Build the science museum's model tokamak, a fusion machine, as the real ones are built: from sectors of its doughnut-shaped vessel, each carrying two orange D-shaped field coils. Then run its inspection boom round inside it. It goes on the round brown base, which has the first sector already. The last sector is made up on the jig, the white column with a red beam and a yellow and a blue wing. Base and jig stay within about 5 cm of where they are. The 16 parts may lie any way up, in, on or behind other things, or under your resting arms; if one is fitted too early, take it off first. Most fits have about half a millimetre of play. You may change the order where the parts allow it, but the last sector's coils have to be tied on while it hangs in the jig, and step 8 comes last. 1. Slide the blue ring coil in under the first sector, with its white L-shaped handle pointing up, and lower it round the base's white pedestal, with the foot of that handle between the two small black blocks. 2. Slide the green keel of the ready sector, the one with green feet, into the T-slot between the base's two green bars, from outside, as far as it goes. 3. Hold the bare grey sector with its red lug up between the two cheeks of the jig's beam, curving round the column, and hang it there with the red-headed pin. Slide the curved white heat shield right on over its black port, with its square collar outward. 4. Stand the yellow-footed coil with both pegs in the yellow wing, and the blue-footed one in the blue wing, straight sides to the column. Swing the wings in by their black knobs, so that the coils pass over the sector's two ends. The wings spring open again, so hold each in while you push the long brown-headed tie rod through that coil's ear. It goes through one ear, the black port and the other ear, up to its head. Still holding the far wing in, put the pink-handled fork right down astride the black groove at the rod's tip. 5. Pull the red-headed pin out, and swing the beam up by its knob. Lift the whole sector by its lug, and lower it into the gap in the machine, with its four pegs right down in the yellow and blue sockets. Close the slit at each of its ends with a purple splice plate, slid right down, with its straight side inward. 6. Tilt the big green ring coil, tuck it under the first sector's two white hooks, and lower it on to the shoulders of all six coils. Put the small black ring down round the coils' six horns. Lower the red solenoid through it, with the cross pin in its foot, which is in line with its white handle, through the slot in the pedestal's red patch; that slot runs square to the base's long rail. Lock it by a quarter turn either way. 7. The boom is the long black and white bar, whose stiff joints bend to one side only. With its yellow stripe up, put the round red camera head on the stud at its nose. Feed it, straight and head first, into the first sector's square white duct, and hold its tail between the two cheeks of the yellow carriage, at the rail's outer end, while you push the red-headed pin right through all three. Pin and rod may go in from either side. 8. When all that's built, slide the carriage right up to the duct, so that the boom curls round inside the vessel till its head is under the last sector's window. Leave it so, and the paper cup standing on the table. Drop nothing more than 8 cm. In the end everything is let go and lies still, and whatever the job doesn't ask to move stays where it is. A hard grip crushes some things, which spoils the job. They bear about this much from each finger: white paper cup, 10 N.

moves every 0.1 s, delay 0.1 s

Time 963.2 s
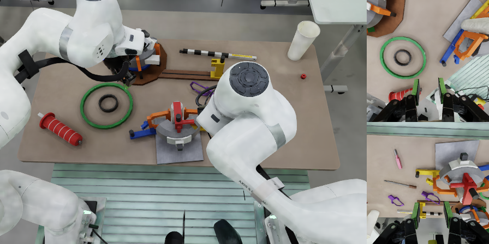C564 R530690344497597526400499492041e606639234 L456698380500600500570500429038e400624274

R499500500499505501500e501497504
R499500501499506502500e501496505
R500499501499507502500e502496505
R500499502499508502500e503495506
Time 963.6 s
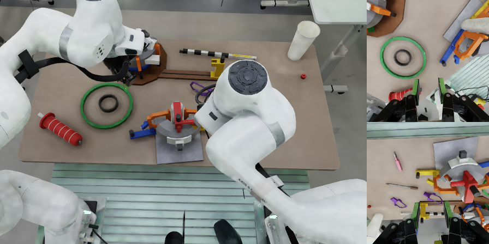C564 R530690345497597525400497499041e606638235 L456698380500600500570500429038e400624274

R499499502498509502500e503494508
R499500502498510503500e503494508
R499500502498511503500e503494508
R499500502498512503500e503495508
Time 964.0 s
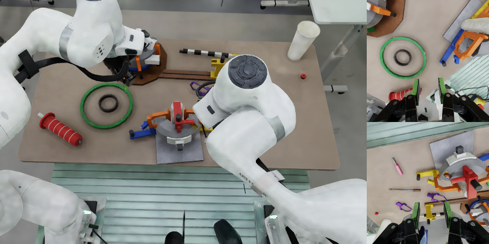C564 R529690346497597523401494513041e606636237 L456698380500600500570500429038e400624274

R499499503498513503500e503493510
R500499504498514503500e503493511
R500500504498515503500e504493511
R499501503497515503500e503493511
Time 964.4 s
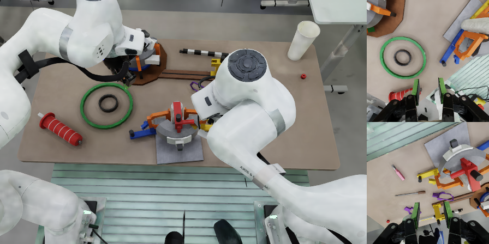C564 R529690347497598521406490532041e607634240 L456698380500600500570500429038e400624274

R499500504497516503500e502493512
R499500505497517503500e502493513
R499500505498518503500e503493513
R499501505497519503500e504493513
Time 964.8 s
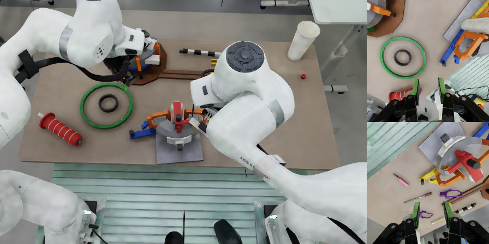C564 R529690349497598518417487554041e607631245 L456698380500600500570500429038e400624274

R499502506497519503500e503493514
R499502506497520503500e502493515
R500502507497521503500e502493515
R500502507497521503500e502493515
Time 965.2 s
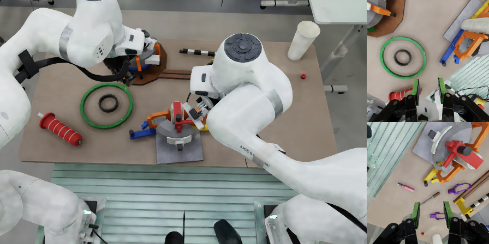C564 R529691351497599515437487576041e607629250 L456698380500600500570500429038e400624274

R500503508497522502500e501493516
R499504507497522501500e501493517
R499504507497523501500e501494517
R500505508497523501500e500494517
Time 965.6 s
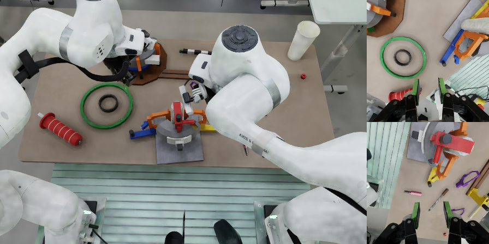C564 R529693355499599512465489593041e607626256 L456698380500600500570500429038e400624274

R501505509498524501500e500495516
R500505509498524501500e500495517
R499506509498525501500e499495517
R500507510498525500500e498495519
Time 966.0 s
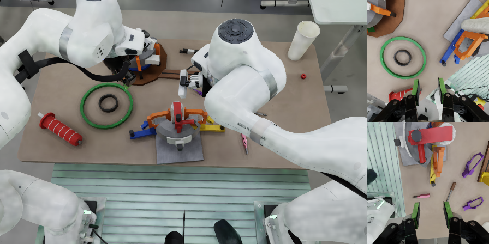C564 R529695358500600508500492600041e607624262 L456698380500600500570500429038e400624274

R500508510498525499500e497495519
R500507510498526499500e497496519
R501508510498526499500e496496519
R501509511499526499500e496497519
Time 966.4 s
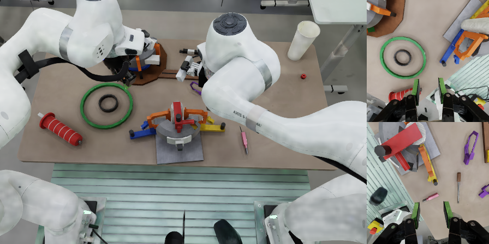C564 R529698362503600505537494593041e606622269 L456698380500600500570500429038e400624274

R501510510499526498500e496497518
R500510511499526498500e495498518
R500510511499526497500e494498519
R501510511500527497500e495498518
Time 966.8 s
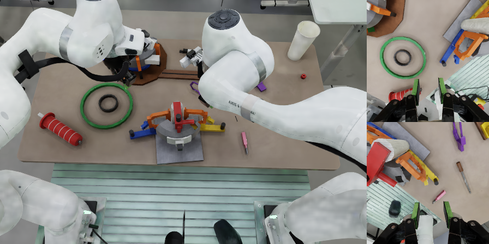C564 R530702367507600501569495572041e604621276 L456698380500600500570500429038e400624274

R502511510500527497500e495499517
R502512510501526497500e495499517
R502512511501526496500e494500518
R501512511501526495500e493500518
